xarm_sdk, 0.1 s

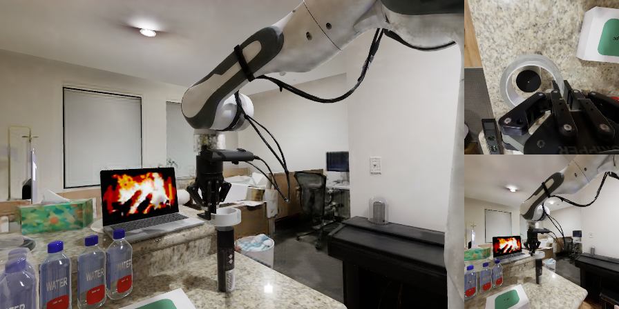R 521 8 224, -1 0 -100, 12 99 0, 13. Camera 39 399 377, 71 -70 2, -70 -71 -2
arm.set_servo_cartesian([521.4, 8.2, 223.9, 180.0, -0.4, 172.9])
arm.set_gripper_position(125)

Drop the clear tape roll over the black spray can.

arm.set_servo_cartesian([529.0, -3.2, 220.2, 180.0, 0.0, 174.0])
arm.set_gripper_position(2)
